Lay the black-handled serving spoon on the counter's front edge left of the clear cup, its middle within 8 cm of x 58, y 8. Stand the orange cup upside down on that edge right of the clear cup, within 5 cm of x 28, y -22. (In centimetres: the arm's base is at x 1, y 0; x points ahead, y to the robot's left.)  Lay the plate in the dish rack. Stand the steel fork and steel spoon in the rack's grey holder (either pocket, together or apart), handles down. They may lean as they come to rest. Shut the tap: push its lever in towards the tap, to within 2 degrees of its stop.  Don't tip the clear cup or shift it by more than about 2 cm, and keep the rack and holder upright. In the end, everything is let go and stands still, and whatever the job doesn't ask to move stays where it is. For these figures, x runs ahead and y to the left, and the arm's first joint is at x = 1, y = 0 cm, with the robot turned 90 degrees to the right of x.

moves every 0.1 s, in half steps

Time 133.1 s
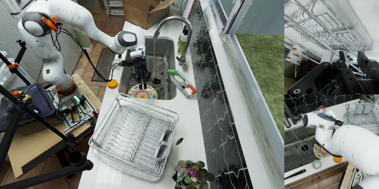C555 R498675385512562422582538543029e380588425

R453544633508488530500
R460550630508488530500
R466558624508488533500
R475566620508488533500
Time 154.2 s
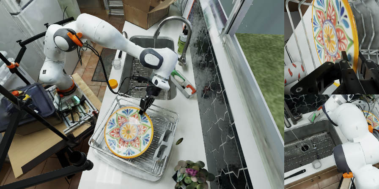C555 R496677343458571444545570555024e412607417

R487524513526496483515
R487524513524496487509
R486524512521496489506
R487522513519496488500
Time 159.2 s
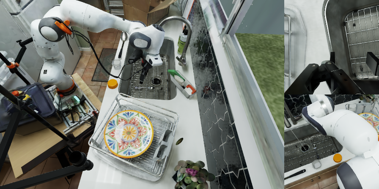C555 R497688410476596484526523594058e396595424

R486598613521484501500
R492606607521484501500
R497614603520484502500
R503624597520486502500
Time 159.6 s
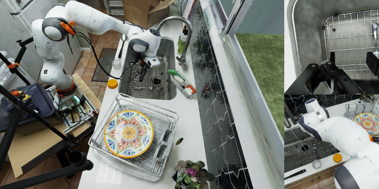C555 R495703427477597492518512598058e398596426

R507632593517486503500
R509632587515488502500
R510630581514488504500
R511620574512492503500
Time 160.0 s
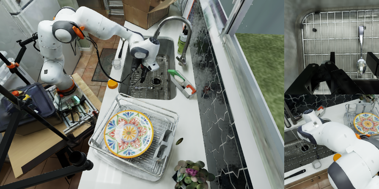C555 R496719439477597498512505599058e404600428

R512614565510494503500
R513602557506496501500
R514594550
R516582544
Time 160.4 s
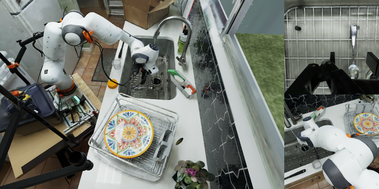C555 R496736448477597501509501600058e411607431

R516574540
R518566536
R517560534
R517554531
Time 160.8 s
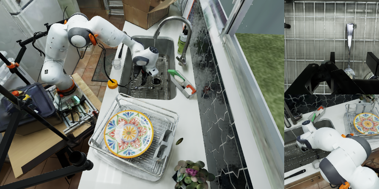C555 R497744452477597502507500600058e415611433

R516550528
R514538523
R513528517
R511520513
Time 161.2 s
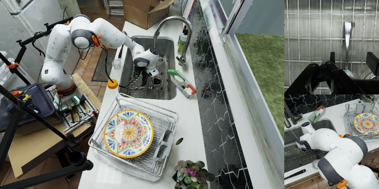C555 R497748454477597502507500600058e417613434

R510514511
R508512510
R505510508
R503508507
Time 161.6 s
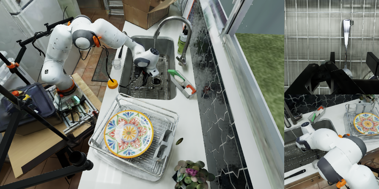C555 R498748454477597502508500600058e418614434

R501508505
R501508505
R501508505
R501508505
R501506503
hold
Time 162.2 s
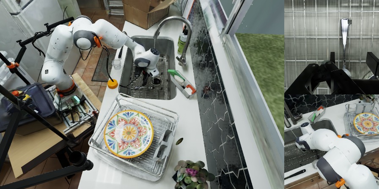C555 R499750455477597502509500600058e418615435

hold
R499498495
R496496495
R495496497
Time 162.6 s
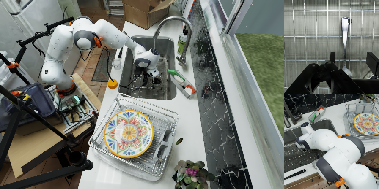C555 R499750455477597502509500600058e419616435

R494496499
R494496499
R494496499
R497496498
R497496498
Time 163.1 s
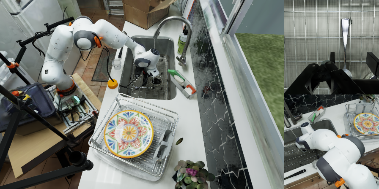C555 R499750455477597502509500600058e419616435

R498496499
hold
hold
R508516498500496500461
R516536496500496500461
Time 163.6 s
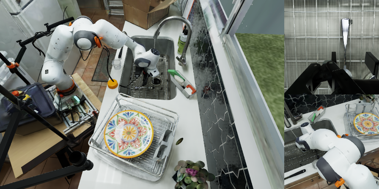C555 R499750455477597502509501600049e419616435

R516536496500496500464
R519546495500494500475
R519548495500494500485
R518540497501494498500
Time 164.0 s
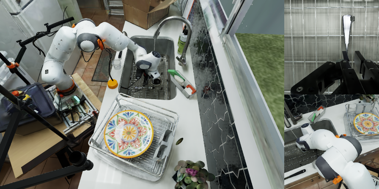C555 R500756455475597501509501600019e422620435

R515538498501494498500
R515534498502494497500
R513530498502494497500
R513526498501494494500
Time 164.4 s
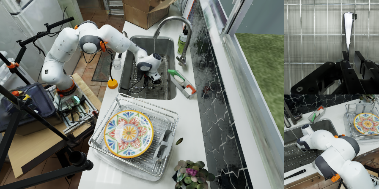C555 R500760455474597501509501600019e424623436

R513526498501496494500
R513526498501496494500
R513528498501496494500
R514528499501496494500
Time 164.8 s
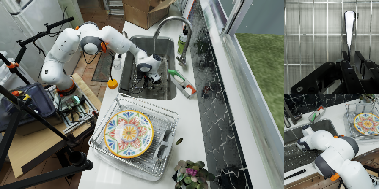C555 R500762454474597501509501600019e425624436

R514522499501496494500
R514516499501496494500
R514512499501496494500
R514508499501496494500
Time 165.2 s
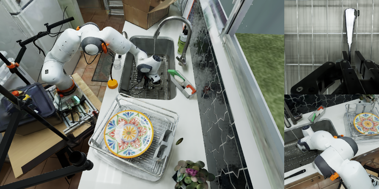C555 R501764455475597501509501600019e425626436

R510508499502496497500
R508506498502496497500
R508506498
R507506497
R507506497
R507506497
R507506497
R507506497
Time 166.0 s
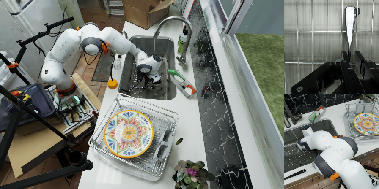C555 R501764455475597501508501600019e425626436

R504506498
R504504498
hold
hold
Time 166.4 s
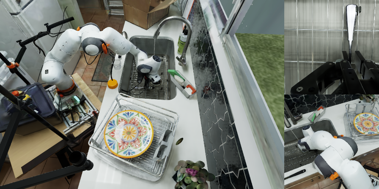C555 R502765454476597501507500600019e426626436

hold
R500500500500500500481
R500500500500500500481
R500500500500500500484
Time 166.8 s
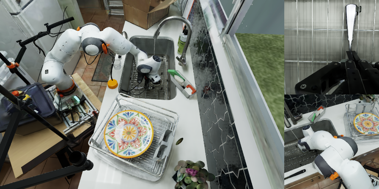C555 R502764454476597501507500600005e426626436

R500500500500500500495
R499500502500498500495
R499500502500498500495
R499500502
R499500502
R499500502
R499500502
R499500502
R499500502
R499500502
R499500502
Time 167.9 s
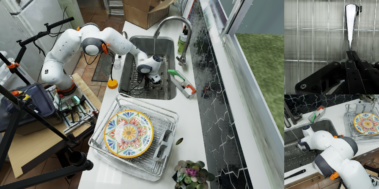C555 R502764454476597501506500600005e425626436

R497468501
R497436501
R489398491494508494495
R477366479489512491495
